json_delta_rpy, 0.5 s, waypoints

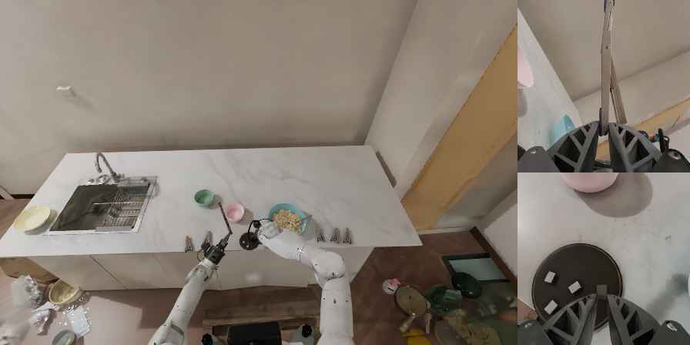R 614 -30 53, 46 25 -85, 46 -89 0, 7. L 592 100 133, 76 -61 24, -41 -15 90, 7. Camera -65 -10 1250, 69 -4 -72, -8 -100 -2

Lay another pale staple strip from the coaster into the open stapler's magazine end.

{"right": {"position": {"x": -1.8, "y": 1.9, "z": 74.0}, "rotation": {"roll": 0.1, "pitch": -0.1, "yaw": -1.4}, "grip": 0.04}, "left": {"position": {"x": 0.2, "y": -1.1, "z": 0.0}, "rotation": {"roll": 0.1, "pitch": 0.0, "yaw": -0.1}, "grip": 0.00}}
